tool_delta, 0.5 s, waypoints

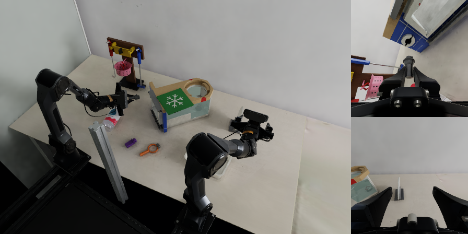R 330 791 671, 39 34 85, 91 0 -42, 99. L -226 890 914, 61 47 64, 3 79 -61, 18. Camera 993, 0 75 66, 100 0 0

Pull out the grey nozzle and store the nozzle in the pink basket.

R500500500500500500501 L477436492477472561482
